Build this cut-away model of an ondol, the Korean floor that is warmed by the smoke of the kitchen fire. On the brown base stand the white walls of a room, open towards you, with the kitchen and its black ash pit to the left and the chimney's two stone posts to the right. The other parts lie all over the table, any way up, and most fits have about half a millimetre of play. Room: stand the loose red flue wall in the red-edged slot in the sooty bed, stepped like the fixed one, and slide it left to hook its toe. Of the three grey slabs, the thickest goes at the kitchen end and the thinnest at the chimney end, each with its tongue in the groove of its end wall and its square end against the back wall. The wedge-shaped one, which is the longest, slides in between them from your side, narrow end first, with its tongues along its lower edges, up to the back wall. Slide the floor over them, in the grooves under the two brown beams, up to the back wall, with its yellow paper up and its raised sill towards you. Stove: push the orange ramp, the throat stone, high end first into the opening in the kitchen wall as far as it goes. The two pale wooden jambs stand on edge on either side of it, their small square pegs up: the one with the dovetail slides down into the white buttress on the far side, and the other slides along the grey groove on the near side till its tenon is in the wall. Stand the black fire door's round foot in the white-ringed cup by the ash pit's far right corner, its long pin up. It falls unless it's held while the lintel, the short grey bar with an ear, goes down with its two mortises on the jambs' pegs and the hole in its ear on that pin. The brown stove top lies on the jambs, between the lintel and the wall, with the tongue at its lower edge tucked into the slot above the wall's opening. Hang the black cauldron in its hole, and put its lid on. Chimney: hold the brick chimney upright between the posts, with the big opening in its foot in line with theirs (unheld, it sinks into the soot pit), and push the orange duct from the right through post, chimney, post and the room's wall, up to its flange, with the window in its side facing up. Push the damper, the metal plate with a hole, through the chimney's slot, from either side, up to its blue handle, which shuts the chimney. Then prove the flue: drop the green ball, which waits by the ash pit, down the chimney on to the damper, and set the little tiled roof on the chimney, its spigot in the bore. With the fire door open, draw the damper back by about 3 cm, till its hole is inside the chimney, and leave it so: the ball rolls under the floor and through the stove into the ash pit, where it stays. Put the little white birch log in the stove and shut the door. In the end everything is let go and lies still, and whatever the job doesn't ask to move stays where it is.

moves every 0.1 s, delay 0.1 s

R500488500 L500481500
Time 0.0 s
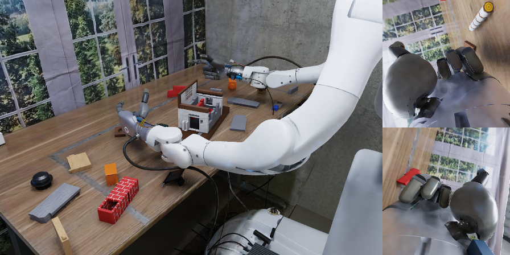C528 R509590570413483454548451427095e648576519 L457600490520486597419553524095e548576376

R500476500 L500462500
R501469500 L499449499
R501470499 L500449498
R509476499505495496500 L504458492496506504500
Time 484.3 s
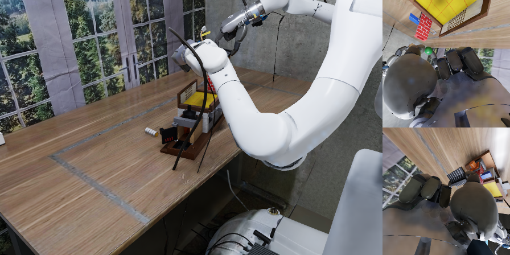C528 R541576563492600506589510456044e667544544 L516573515543570557420501560017e542571371

L512501525
L513502525
L513506530500501500490
L518507532
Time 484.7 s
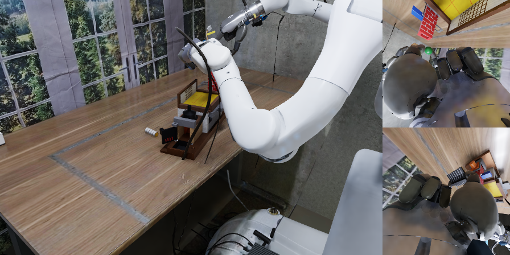C528 R541576563492600506589510456044e667544544 L522575525544570556421501561016e541572380

L513504524500502500490
L509507518
L506510515
L507512512
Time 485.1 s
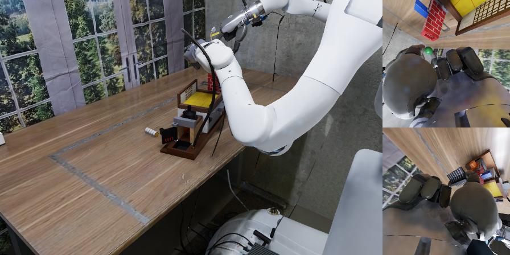C528 R541575563492600506589510456044e667544544 L525578533545570556422501562016e541573387

L506509510
L504507508
L504505508
L504505507
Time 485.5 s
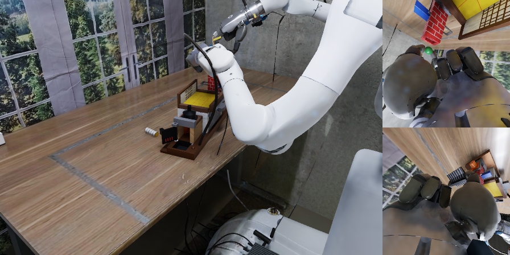C528 R541575563492599506589510456044e667544544 L527582535545570555422501562016e542574389

L504504507
L503504507
L503503506
L502502504
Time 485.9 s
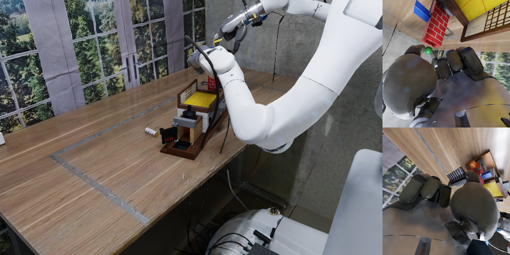C528 R541575563492599506589510456044e667544544 L528583537545570555422501562016e543575391

L501500502
hold
L500499502
L500499502
L500499502
L500499502
L501499502
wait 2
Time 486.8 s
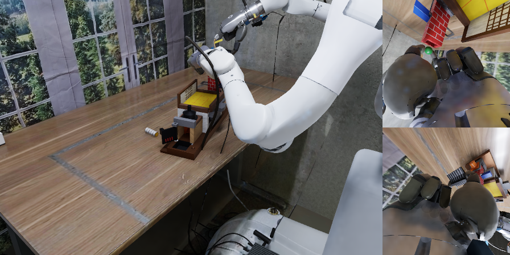C528 R541575563492600506589510456044e667544544 L528584538545570555422501563016e543575391

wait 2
L499501500
L499504500
L499506501
L499507501
L500504500
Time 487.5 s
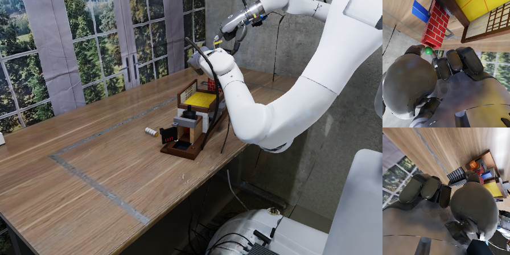C528 R541575563492599506589510456044e667544544 L528585538545570556422500563016e543575391

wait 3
L500500500
L500499501501501500490
L500499501501501500520
L499500500500500500520
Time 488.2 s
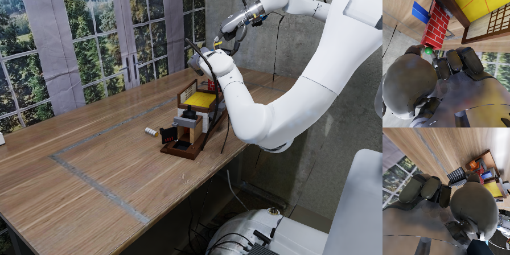C528 R541575563492599506589510456044e667544544 L528585539545570555423500563019e543575392

L498500500500500500513
L499499500
hold
hold
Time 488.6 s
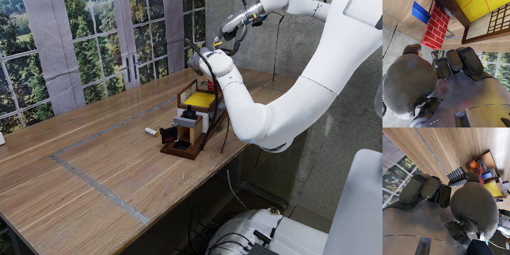C528 R541575563492599506589510456044e667544544 L528585539545570556423500563032e543575391

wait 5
L498498498
L497496496
L494492493
L493490492
R493496487 L492489491
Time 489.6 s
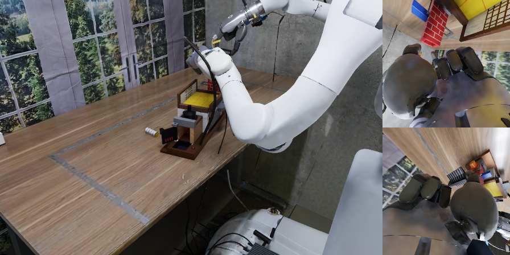C528 R541575563492599506589510456044e667545544 L526582536546570555423500563032e542574390

R486492474 L492489490
R484491469 L493490490
R484492469500498500490 L492487485500499500512
R484493470 L492485480500500500512
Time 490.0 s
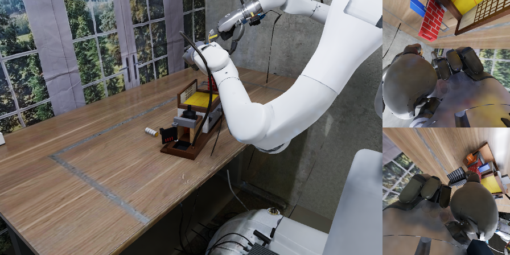C528 R536573554493600506589509456044e663547544 L523577532545570556423500563037e540573387

R485493471 L492485480500500500506
R490496480 L494491487
R493503485 L498497488500500500516
R494508488 L500501487500501500516
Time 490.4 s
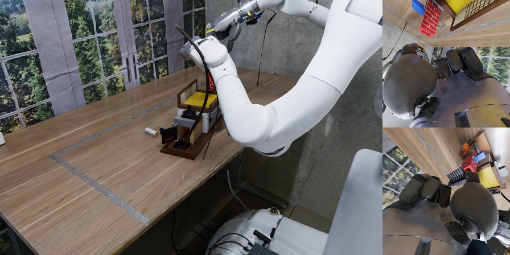C528 R532572546492600506589510456044e658549544 L521573526545570556423500563051e539572382

R495509488 L500502487500501500507
R496507490 L500502490
R497506492 L500502492
R497505493 L501501493
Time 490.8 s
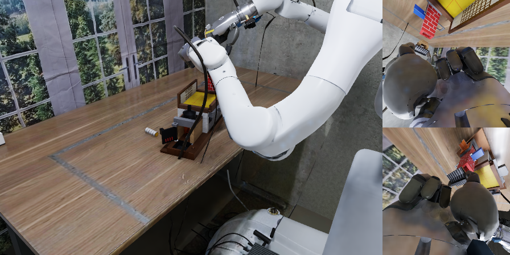C528 R530575542492600506590509456044e657551543 L520573522546569556423500564057e540571378

R497505493 L501501493
R497505493 L501501493
R497505493 L501502493
R498503495 L501502495
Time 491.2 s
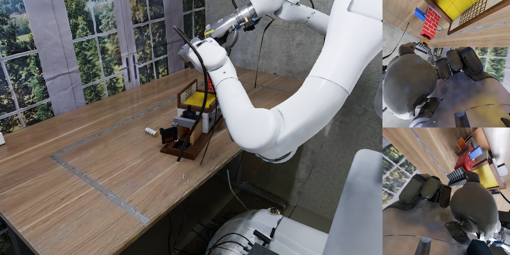C528 R529576540493600506590509456044e656552543 L520573520546570556423500564057e540571376

R499501497 L501502498
hold
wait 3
R499501500499498499490
R499502500498496498490
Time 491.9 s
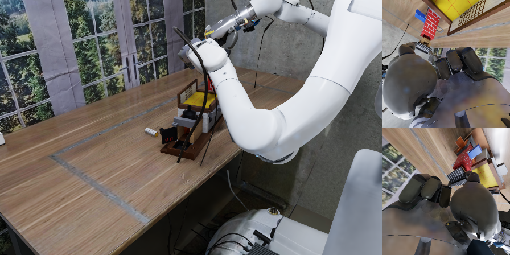C528 R529577539493600505590509458044e655552543 L520573519546570555423500564057e541571376

R499503502498496497490
R499503503498497497490
R499502502497497497490
R499502501497496497490
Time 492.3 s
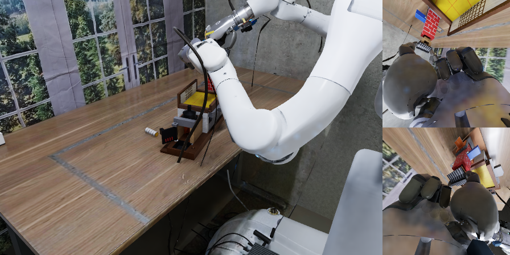C528 R528578539496600501592504462044e653551544 L520573519546570555423500564057e541571376

R499504501499498498490
R500505501
R501506500
R501507500
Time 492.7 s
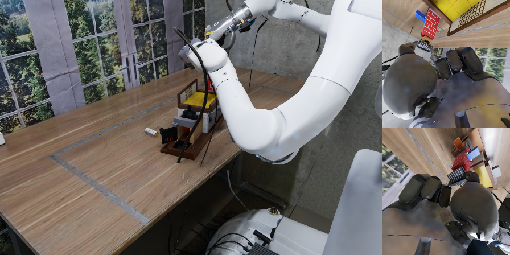C528 R528579539498600500593502464044e652551544 L520573519546570555423500564057e541571376

R501506500
R501504500
R501503500
R501502500
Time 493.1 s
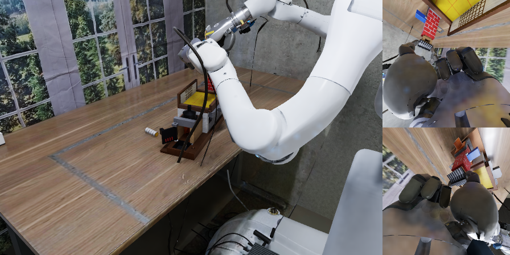C528 R528580539498600500593502464044e652551544 L520573519546570555423500564057e541571376

hold
hold
hold
hold
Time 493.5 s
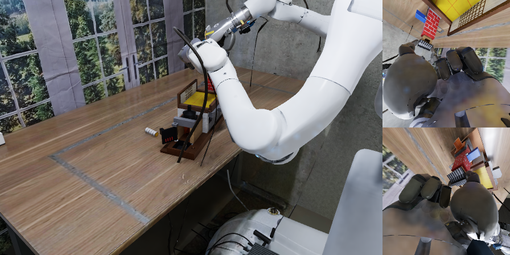C528 R528580539498600500593502464044e652551544 L520573519546570555423500564057e541571376

hold
hold
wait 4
R499503500499499500490
R499506500
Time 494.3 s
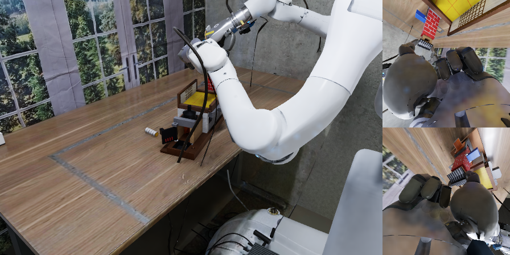C528 R528581539498600500593502464044e652551544 L520573519546570555423500564057e541571376

R499504500
R499502499
R499502499
R499502499
R500502499
R500502499
R500502499
R500502499
R500502499
R500502499
R500502499
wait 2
R500501500
R499500500
R499500500501499500520
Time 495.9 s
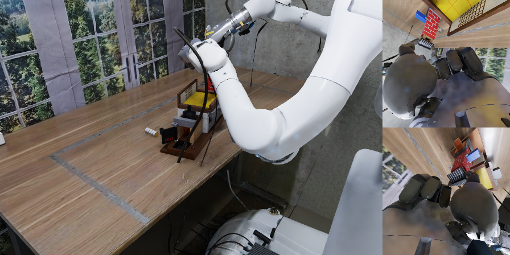C528 R528581540498600500593502464044e652551544 L520573519546570555423500564057e541571376

R500500500501499500520
R500500500500500500511
R499498501
R499498502
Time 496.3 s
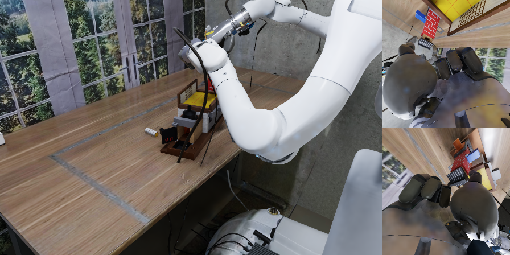C528 R528582539498600500594502465058e652551544 L520573519546570555423500564057e541571376

R499498502
R499497501
R499497501
R499497501
R499497501
R499497501
R499497501
R499497501
R500498501
R500498500
hold
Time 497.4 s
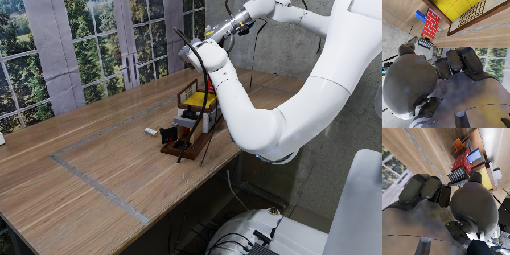C528 R528582540498600500594502465058e652551544 L520573519546570555423500564057e540571375

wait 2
R500498500 L492487496
R500496500 L484475492
R500495500 L477465490
R500492500 L475466489
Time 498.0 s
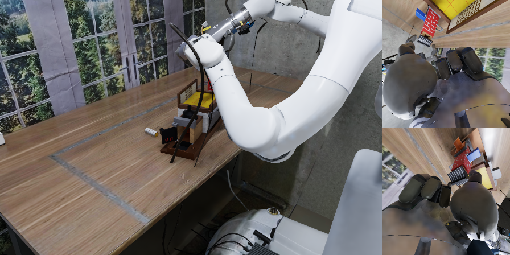C528 R528581539498600500594502465058e652551544 L516567517547569555424501564057e538569375

R500489500 L473469488
R500488501 L472470488
R500485501 L468478486500499504505
R500484501 L465485484499499506505
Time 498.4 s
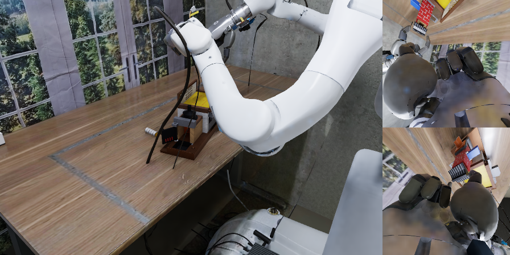C528 R528577539498600499594501465058e651550545 L507557512546570555424499565059e533564374

R499482501 L465491483497499506500
R500481501503495502500 L466500484496499508500
R501480500506491503500 L467509485494499510500
R502480503507490503500e501481509 L469515485493499510500
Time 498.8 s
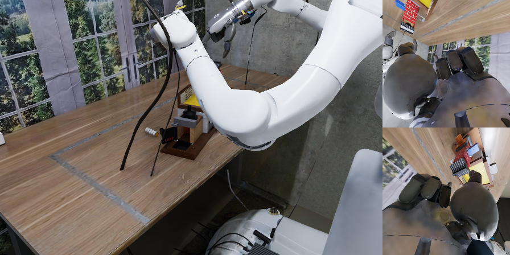C528 R528570538496600503596504471058e650547547 L494558505537578550423495564061e529559371

R503483503507489503500e503482509 L473519487493500509506
R505488504508489502500 L476525488493500509506
R505491502507490502500 L478527488493500508500
R506493502507490503500 L480528490493500508500
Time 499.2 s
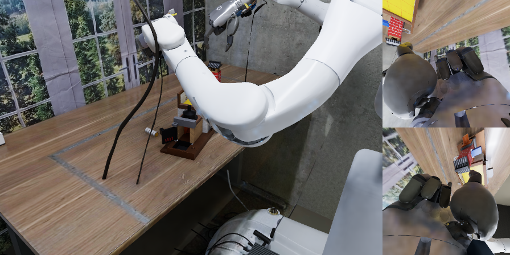C528 R530564539491599512599510487058e651542549 L484568500527586542424492565066e527556369

R507495502507489503500 L481529491493500507500
R507496502507489502500 L483530492493500506500
R507497502507490502494 L484531493492500506500
R507499502507489503494 L485532493492501506500
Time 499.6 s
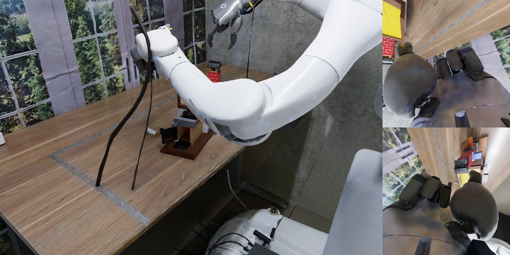C528 R532562538485597519599514504058e652539550 L477580497519593533425492566066e526555369

R508501502507489503500 L486531494493501506500
R508502503507490502500 L486532494493500506500e499503507
R509503502508490502500 L488533495492500505500
R508504502507490502500 L491533497493501504500
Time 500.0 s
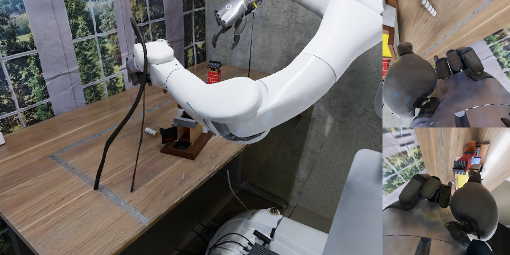C528 R535563538478594526596517521055e653538550 L471594494511597523426493567066e525555371

R509505501507489502492 L491533497493501504500
R509507502507489502492 L491534497492501504500
R509506502507490503500 L493533498492501504500
R509508501506490502500 L494533500492501504500
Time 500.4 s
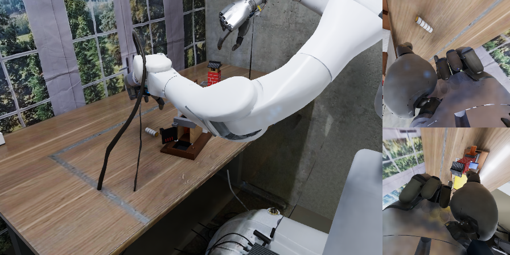C528 R539565538470590531591517538046e653538550 L468608492505599511427496569066e525556375

R509510499506489502500 L496534500491501503500
R508510499506489502500 L497534501490501503500
R510513498507487503493e505498500 L498519502494501502500
R510516498509485504493e506499499 L500504503
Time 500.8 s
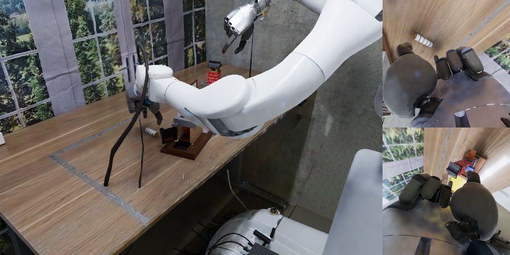C528 R541569538461585534583517554042e653539550 L467621491501600499428502570066e524556380

R513520498510483502500 L498497502
R512520496509483502500 L499497502
R509520494508484504500e510503497 L499498502
R509522494509483504500 L499498502
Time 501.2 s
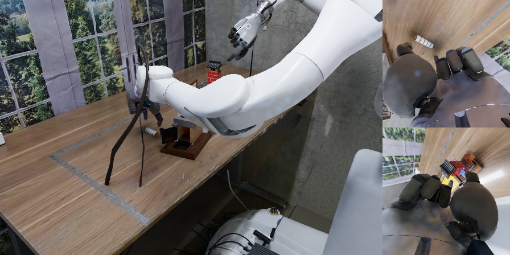C528 R545577538448578536567511574039e656540549 L466621491501600499428501570066e524557380

R507525493509484502500 L499498502
R505524492507486501500e514481504 L499498502
R504520494505489501500e512479505 L500498502
R503517499505492500500 L500498501
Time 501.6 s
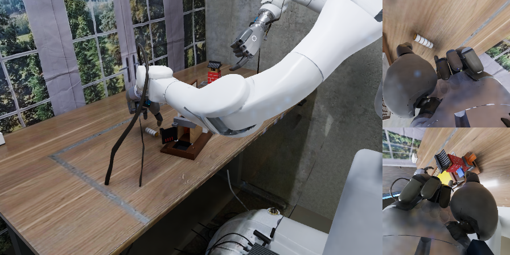C528 R546585536438571533551504586039e660537549 L466621491501600499428501570066e524556380

R500514498504494500500
R498511497503495501500
R498509498503496501500
R499508499502496500500
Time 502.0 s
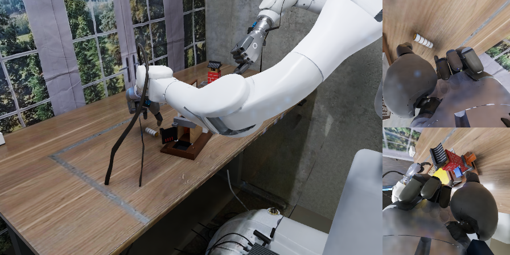C528 R545589535435569532545500590039e661536550 L466620491501600499428501570066e524556381

R499508499502496500500
R498508500502496501500
R499507499502497500500e499496502
R500504500
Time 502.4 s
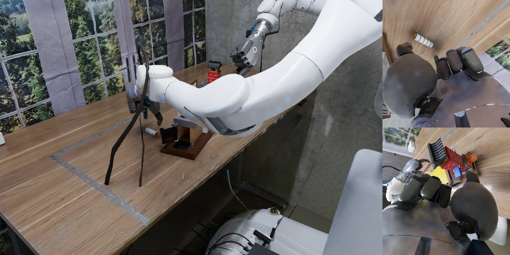C528 R545592535433568530539498592039e660536550 L466620492501600499428501570066e524556381

hold
hold
hold
hold
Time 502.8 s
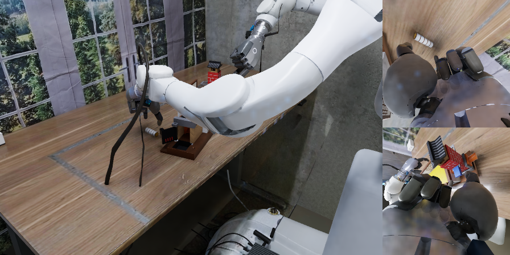C528 R545592535433568530539498592039e659535550 L466620492501600499428501570066e524556381

R497509498
R494515495499499499500
R493517491
R495510494
R495507497
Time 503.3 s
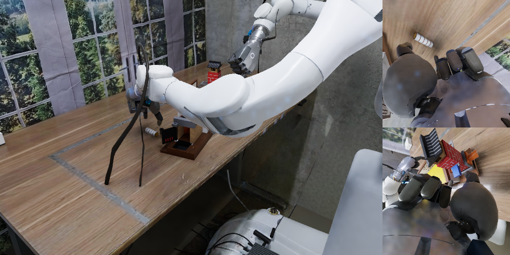C528 R543597533433569529538498592039e657538550 L466620492501600499428501570066e524556381

R494507500
R494508499499499499500
R494507499e492498502
R494505500e494496502
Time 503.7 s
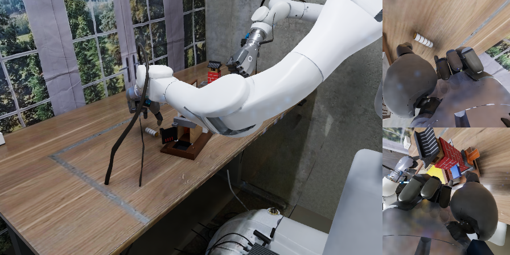C528 R540600533434569528538499593039e655539550 L466620492501600499428501570066e524556381

R495505502
R495506504
R496504501
R498501499500500500469
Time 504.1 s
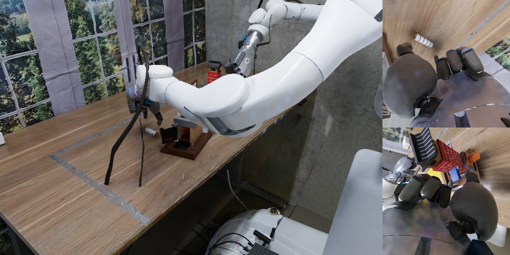C528 R539602534434569529538498592039e653539550 L466620492501600499428501570066e524556381

R499500498500500500469
R500500501501500500492
R500500501500500500492
R500500501500500500492
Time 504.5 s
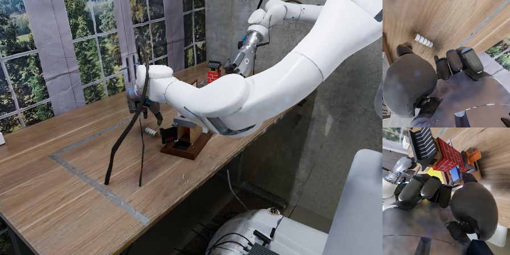C528 R538602534434569528538498592018e653539550 L466620492501600499428501570066e524556381

hold
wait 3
R503500499
R507500497
R510501496
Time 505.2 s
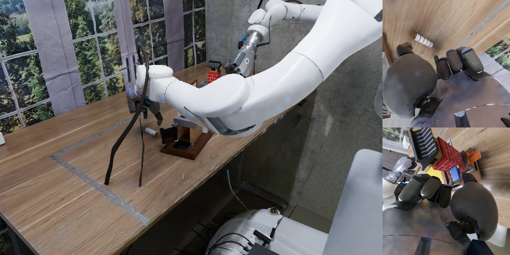C528 R539602533434569528538498592018e654539550 L466620492501600499428501570066e524556381

R511501496
R511501496
R510501496
R509501496
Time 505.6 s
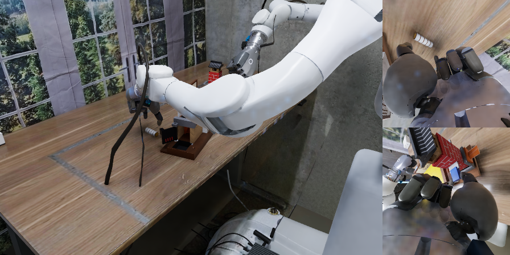C528 R542602532433568529538498592018e657538550 L466620492501600499428501570066e524556381

R510501496
R512502495
R512502495
R510502496
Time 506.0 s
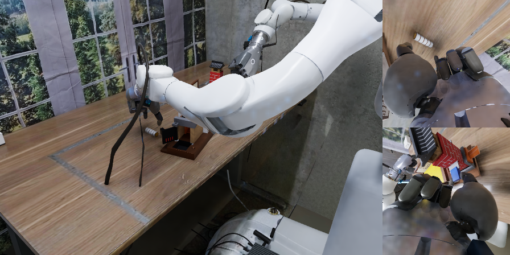C528 R544601532433568529539498592018e659537550 L466620492501600499428501570066e524556381

R508503496
R507503497
R507503497
R507503497
R507503497
R507503497
R507503497
R507503497
R507503497
R507503497
R507503497
R507503497
R505503498
R503503499
R502503499
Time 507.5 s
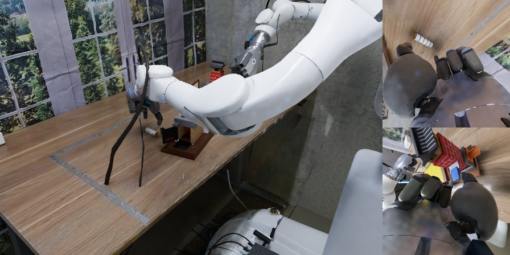C528 R544601532433568529538499592018e659537550 L466620492501600499428501570066e524556381

R500503500
R500503500500500499514
R501503500500500499511
R502503499500500499505
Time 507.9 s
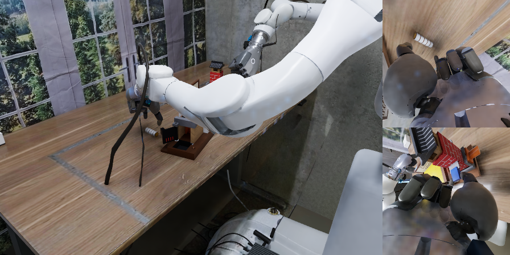C528 R544602532433569529538498592025e659537550 L466620492501600499428501570066e524556381

R501502499
R501502499
R501502499
hold
